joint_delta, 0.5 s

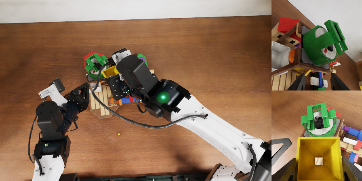R joints 47 92 81 -30 3 18, 325 82 272, 55 51 -66, 53 -83 -19, 50. L joints 2 55 20 15 23 -45, 324 195 200, 88 -35 -31, 1 -65 76, 31. Camera 19 32 914, 37 -2 -93, -4 -100 0

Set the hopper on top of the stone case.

R514577594448550412459 L500500500500500500501
